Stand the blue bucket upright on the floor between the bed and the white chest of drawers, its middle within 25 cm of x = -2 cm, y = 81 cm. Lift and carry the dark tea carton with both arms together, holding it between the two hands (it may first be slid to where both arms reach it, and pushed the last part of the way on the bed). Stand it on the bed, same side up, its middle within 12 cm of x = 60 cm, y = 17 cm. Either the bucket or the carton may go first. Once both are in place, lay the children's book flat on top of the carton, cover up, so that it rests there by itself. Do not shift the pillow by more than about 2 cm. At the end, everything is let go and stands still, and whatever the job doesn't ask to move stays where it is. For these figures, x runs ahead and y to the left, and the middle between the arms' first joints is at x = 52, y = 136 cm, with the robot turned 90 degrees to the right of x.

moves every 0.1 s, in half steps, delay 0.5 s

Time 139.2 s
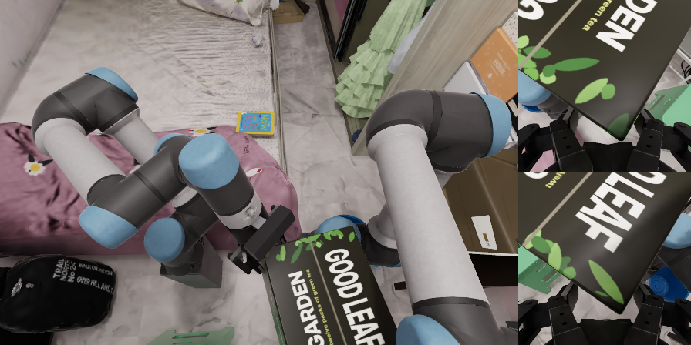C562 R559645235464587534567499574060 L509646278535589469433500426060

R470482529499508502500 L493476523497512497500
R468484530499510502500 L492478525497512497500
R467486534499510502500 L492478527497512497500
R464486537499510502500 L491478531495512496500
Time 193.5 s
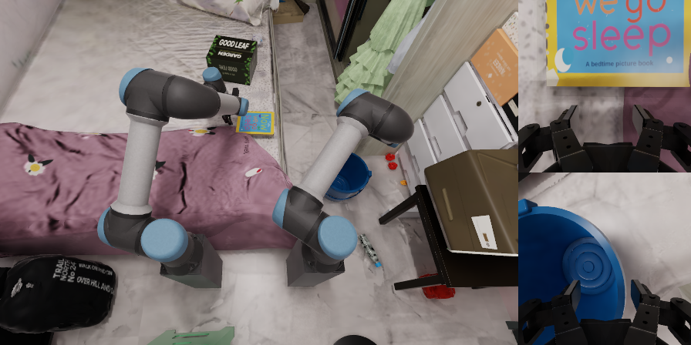C562 R629818460479596483537524590055 L468774477521598499495500400060

R310388519437558587500
R320392522428558583500
R327398524423556579500
R341406526419552571500
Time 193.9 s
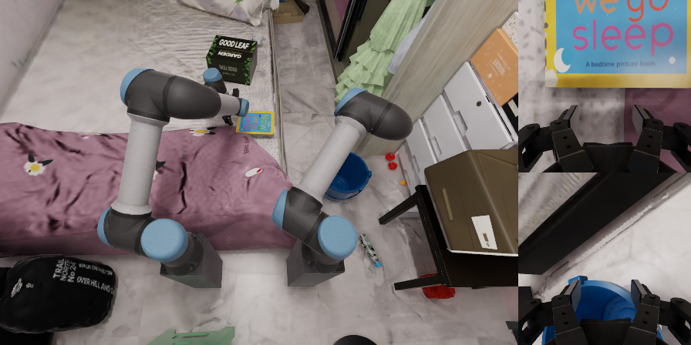C562 R605806461442578477536550578055 L469775477521598499495500400060

R351414527417548565500
R372426528421540553500
R387438526425534546500
R421456520446524532500
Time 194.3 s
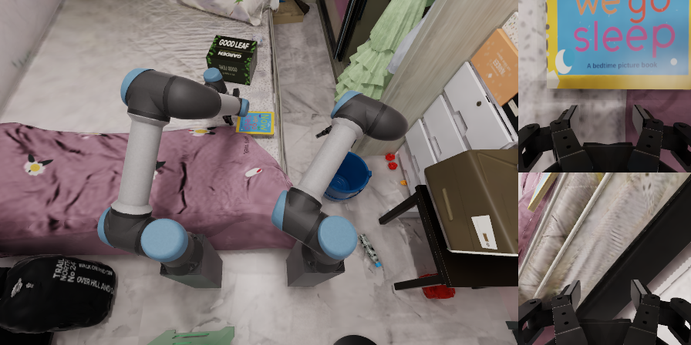C562 R581793463413545479528580554055 L469775477521598499495500400060

R450472514464516520500
R472484508480508511500
R487492507490504505500
R494496505
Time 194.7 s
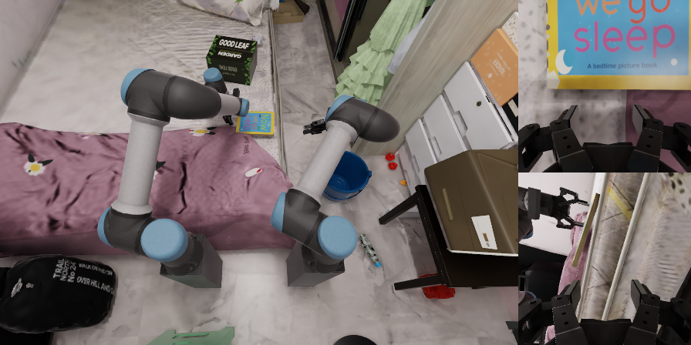C562 R563783466401512488510598520055 L469775477521598499495500400060

R497498503
hold
hold
hold
